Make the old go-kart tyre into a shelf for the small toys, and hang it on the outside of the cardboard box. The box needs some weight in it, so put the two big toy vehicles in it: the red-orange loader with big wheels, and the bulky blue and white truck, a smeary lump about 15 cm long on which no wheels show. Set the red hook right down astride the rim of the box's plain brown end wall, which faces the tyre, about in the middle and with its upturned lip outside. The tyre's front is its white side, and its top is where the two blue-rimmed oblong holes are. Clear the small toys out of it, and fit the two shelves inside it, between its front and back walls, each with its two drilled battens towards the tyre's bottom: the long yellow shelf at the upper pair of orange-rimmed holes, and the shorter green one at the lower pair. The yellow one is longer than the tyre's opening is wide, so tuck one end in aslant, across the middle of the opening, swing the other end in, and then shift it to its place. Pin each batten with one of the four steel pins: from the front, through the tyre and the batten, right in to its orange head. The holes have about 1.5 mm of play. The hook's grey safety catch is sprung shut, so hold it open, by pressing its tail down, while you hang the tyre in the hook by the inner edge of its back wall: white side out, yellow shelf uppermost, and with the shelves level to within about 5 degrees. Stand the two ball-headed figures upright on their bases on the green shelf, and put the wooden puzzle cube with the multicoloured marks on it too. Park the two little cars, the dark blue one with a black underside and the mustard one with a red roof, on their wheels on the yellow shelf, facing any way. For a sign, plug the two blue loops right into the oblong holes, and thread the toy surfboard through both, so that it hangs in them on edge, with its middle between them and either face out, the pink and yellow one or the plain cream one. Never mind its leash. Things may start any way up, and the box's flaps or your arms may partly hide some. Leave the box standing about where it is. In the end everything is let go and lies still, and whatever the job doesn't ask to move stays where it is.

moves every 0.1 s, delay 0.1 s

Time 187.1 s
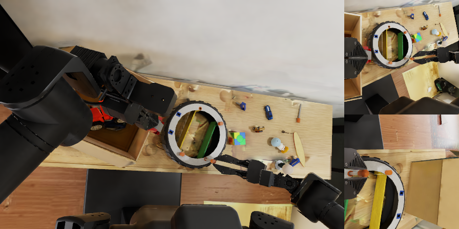C573 R608716221431570517524500597015e670603162 L534652255552582476458500409000e450600204

R501505500
R501506500
R501506500
R500506500
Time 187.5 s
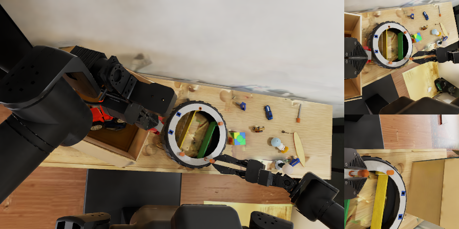C573 R608718221431570517524500597015e672605163 L534652255552582476458500409000e450600204

R500506500
R501506500
R501505500
R501506500
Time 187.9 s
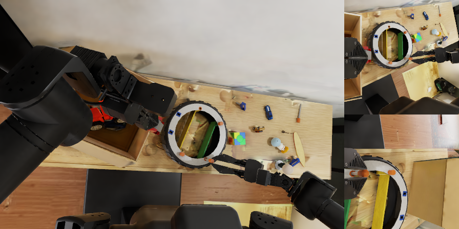C573 R608720221431570517524500597015e673606163 L534652255552582476458500409000e450600204

R501506500
R501506500
R501506500
R500506500
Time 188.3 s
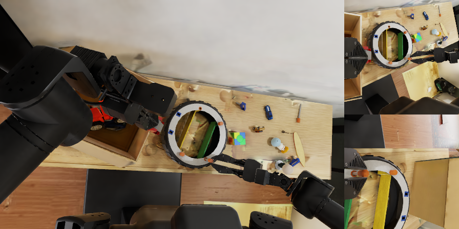C573 R608722221431570517524500597015e674608164 L534652255552582476458500409000e450600204

R500506500
R501506500
R501505500e502502506
R501505500e502502506
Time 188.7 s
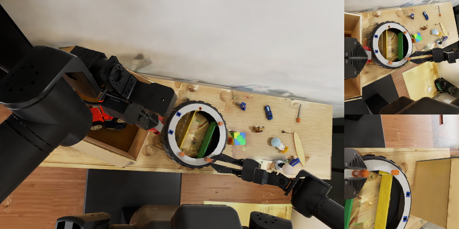C573 R608724221431570517524500597015e676610165 L534652255552582476458500409000e450600204

R500506500
R500506500
R500505500
R501506500
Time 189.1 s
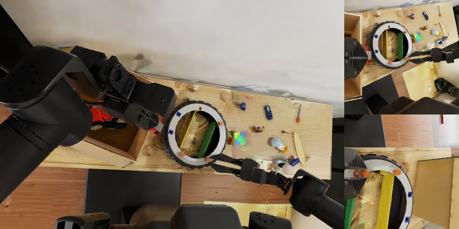C573 R608726221431570517525500597015e677611167 L534652255552582476458500409000e450600204

R501506500
R500506500
R500506500
R501506500
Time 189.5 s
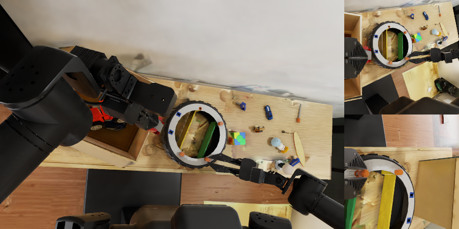C573 R608728221431570517524500597015e678613167 L534652255552582476458500409000e450600204

R501505500
R500506500
R500506500
R501503500
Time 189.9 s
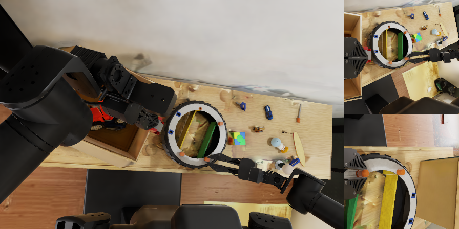C573 R608730221431570517524500597015e679615168 L534652255552582476458500409000e450600204

hold
hold
hold
R500501500500500500518
R500501500500500500518
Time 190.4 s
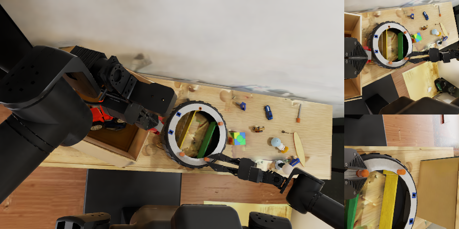C573 R608731221431570517524500597015e679616168 L534652255552582476458500409000e450600204

R500501500500500500514
R501501500500500500505
hold
hold
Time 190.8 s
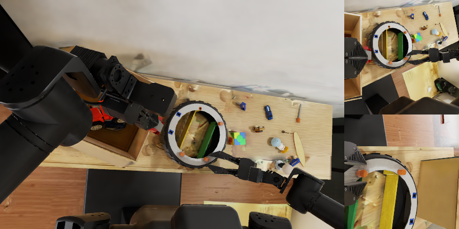C573 R608731221431570517524500597031e679616168 L534652255552582476458500409000e450600204

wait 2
R504494499
R509488497
R519479497
R525472496
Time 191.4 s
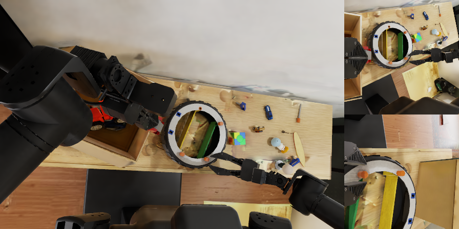C573 R609729220430570517524501597031e678613167 L534652255552582476458500409000e450600204

R529469496
R530468495
R520481498
R509495501
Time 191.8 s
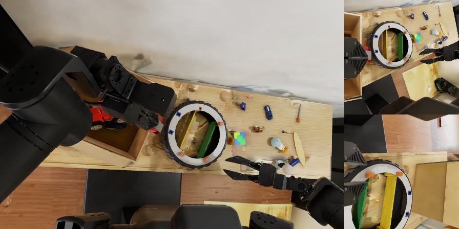C573 R620715217430570516524501597031e669602162 L534652255552582476458500409000e450600204

hold
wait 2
R509501504502498497510
R518503506504495493510
R531506510506491489508
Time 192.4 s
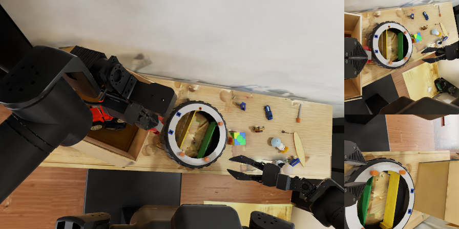C573 R623715218433572517522498597036e668601161 L534652255552582476458500409000e450600204

R539507513508489487500
R551508518511486482500
R559509520512483479500
R564509524513482478500
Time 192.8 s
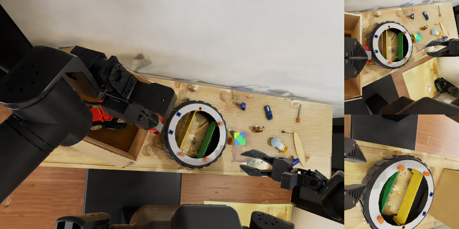C573 R641719222447584515501484599041e670603160 L534652255552582476458500409000e450600204

R564509524513482479500
R563509524513483479500
R563509525514483479500
R562508525514482479500
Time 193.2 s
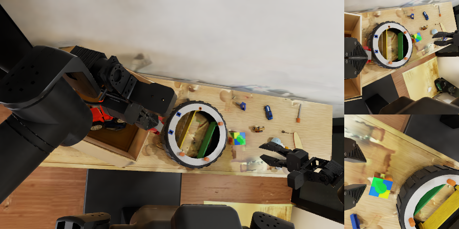C573 R668724230472594520468471590041e674609159 L534652255552582476458500409000e450600204

R562508524513482479500e509515502
R561507524513483479500e508513503
R561508522512483479500
R560509522512483480500
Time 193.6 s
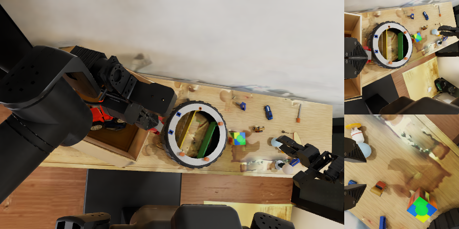C573 R695728239495594533436472572041e678616159 L534652255552582476458500409000e450600204

R560509522513483480500
R560510521513483479500
R560510520512483479500e507513510
R550510516510486483500e507512513
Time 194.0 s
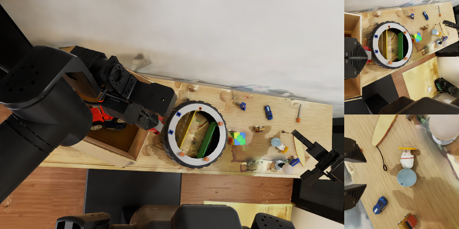C573 R721731249513585552413484547041e682623159 L534652255552582476458500409000e450600204

R542511509507488486500
R529510506505492490500
R521507504503495493500
R511504503502496496500
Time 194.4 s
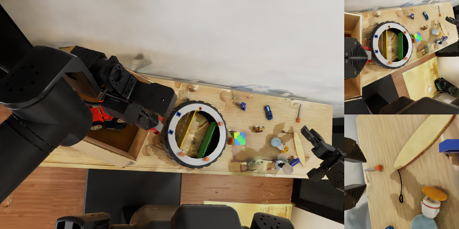C573 R736733253519576562406497533041e684628162 L534652255552582476458500409000e450600204

R506502502501498498500
R502502501
hold
hold
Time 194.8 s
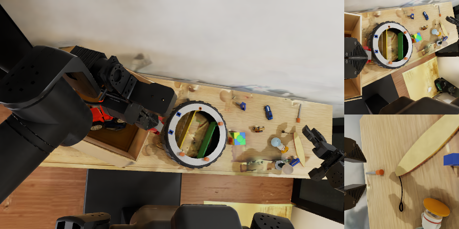C573 R739734254520574564405500530041e685630163 L534652255552582476458500409000e450600204

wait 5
R503512508
R506523515500498500500
R505527516
R504515509
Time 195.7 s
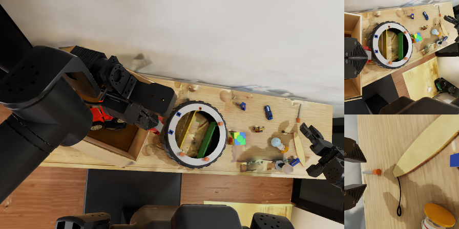C573 R741740258519574564404500528041e686636166 L534652255552582476458500409000e450600204

R503511508500499500500
R504512508
R502514508
R502511507
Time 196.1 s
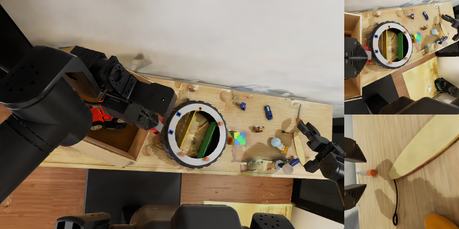C573 R742745261518574565404500527041e688642169 L534652255552582476458500409000e450600204

R502508506
R501506505
R501505503
R501505503
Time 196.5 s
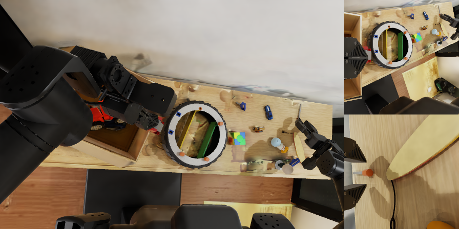C573 R743749264518574565404500527041e688647171 L534652255552582476458500409000e450600204

R501505503
R501504503
R501504503
R500502502
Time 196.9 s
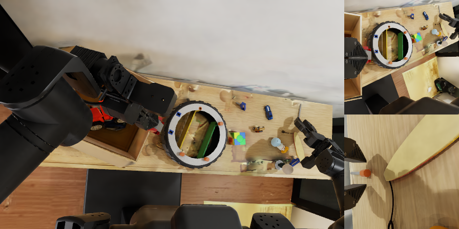C573 R743751265518574564404500527041e688649172 L534652255552582476458500409000e450600204

R499501502500499500460
R500500501500499500460
R500500500500500500470
R500499500500500500488
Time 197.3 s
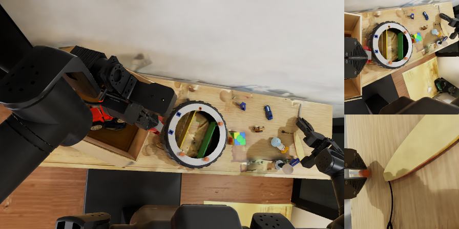C573 R743751266517574565403500526014e688650173 L534652255552582476458500409000e450600204

R500499500500500500488
R500500500500500500488
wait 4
R501485500
R501470500
R502460501
R500461501
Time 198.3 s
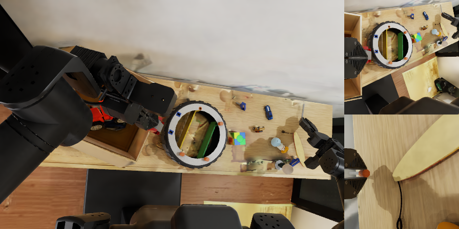C573 R743746265518575564403501526014e688647172 L534652255552582476458500409000e450600204

R499477501
R500491502
R498500500
hold
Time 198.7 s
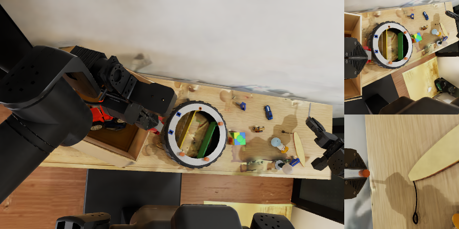C573 R744736265518574565403501526014e687640169 L534652255552582476458500409000e450600204

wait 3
R496494498500501501490
R492489496499502502490
R487480493497503503490
R483474492497503504490
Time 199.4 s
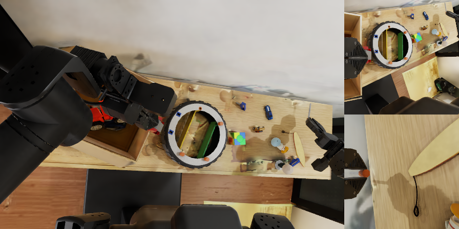C573 R741734264517576563404498528014e687637168 L534652255552582476458500409000e450600204

R476464491496504505490
R470459487494506507490
R461452489493506509490
R457451488492507509490e481457497
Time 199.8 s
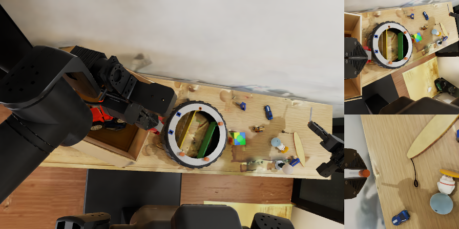C573 R732722259515581557406493535014e684627164 L534652255552582476458500409000e450600204

R450454490491508511490e479457504
R447462488488509511490
R441473493487510513490
R437480497487511515490
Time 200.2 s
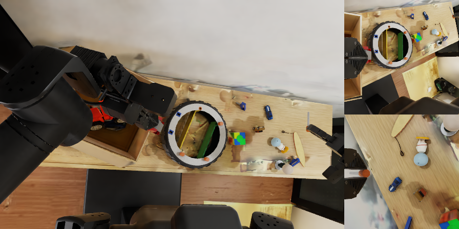C573 R708703254505591541416481551014e675609165 L534652255552582476458500409000e450600204

R436492500486511515490
R437500502485511515490
R434505501484512516490
R435505500484512515490e470480545
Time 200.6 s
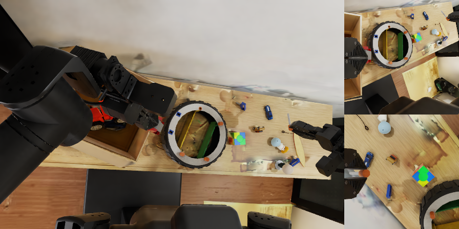C573 R680698255487596525432473569014e666599178 L534652255552582476458500409000e450600204

R434505499484511515490
R434505499483511515490
R435506501483512515490
R437507502484512515490
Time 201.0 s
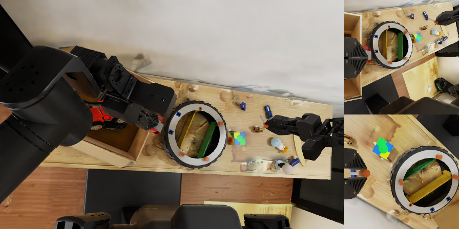C573 R651698257467594508453476585014e655593194 L534652255552582476458500409000e450600204

R442510505486511514490e487505527
R446511508487510513490e494509523
R447511514488509514490
R450514517489508513490
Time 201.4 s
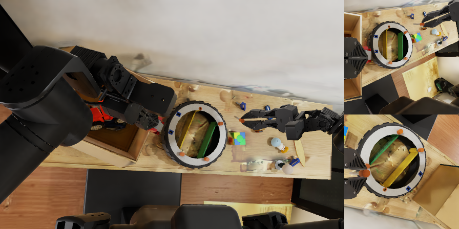C573 R627700262448585499473485595014e648595206 L534652255552582476458500409000e450600204

R456516518490507511490
R460516517490506509490
R468514515492505507490e505517516
R475511514494504506490e507516512
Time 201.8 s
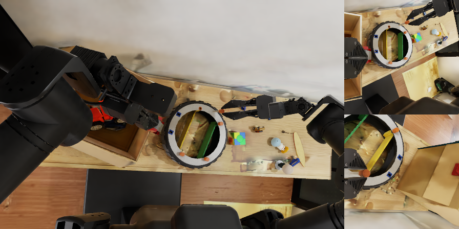C573 R610706270435576494485495599014e646601216 L534652255552582476458500409000e450600204

R482506511497503505490
R488506507498501503490
R493503504
R496502502499500501490
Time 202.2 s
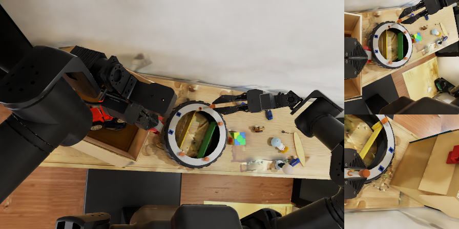C573 R603708274431572493489499599014e647605220 L534652255552582476458500409000e450600204

R498501501
hold
hold
hold
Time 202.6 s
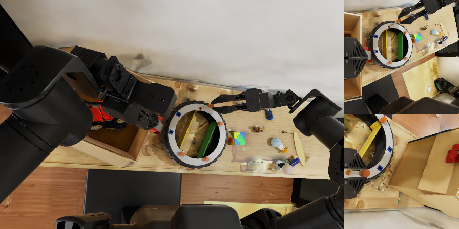C573 R602709274430571493489499599014e647606221 L534652255552582476458500409000e450600204

R500502500500500501509
R500504500
R500505500
R500505500
R500505500
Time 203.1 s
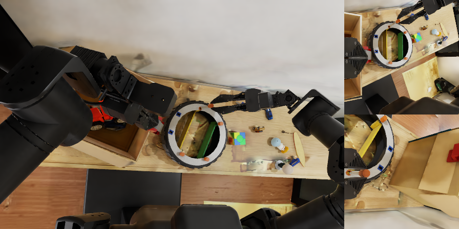C573 R603710274430571493489500599015e648607221 L534652255552582476458500409000e450600204

R499505500
R499505500
R500504500
R500504500
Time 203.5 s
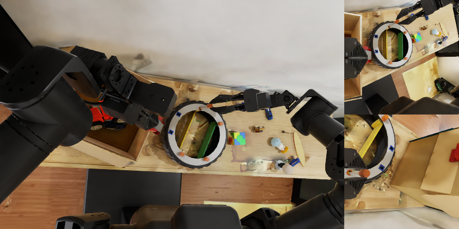C573 R602712274430571493490500599015e648608222 L534652255552582476458500409000e450600204

R500505500
R500504499
R500504499
R500505500
